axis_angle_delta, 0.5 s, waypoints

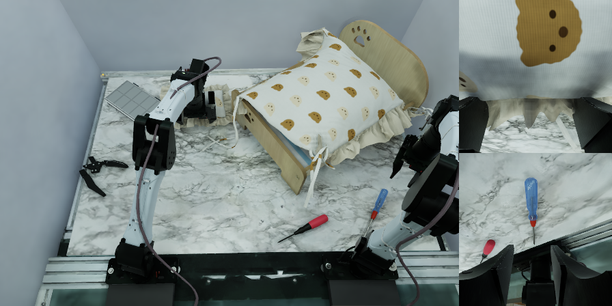R 219 -436 140, -1 1 -100, -57 -82 0, 47. L 512 174 22, 29 6 -95, 6 -100 -5, 91. Camera -164 46 957, 50 1 -87, -1 -100 -2

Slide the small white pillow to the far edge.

right position: 0.0 0.0 0.1; rotation: 0.35 -0.11 -0.93 0.1; gripper: 4.7
left position: 2.0 -0.2 0.1; rotation: -0.73 -0.66 -0.18 2.9; gripper: 9.2
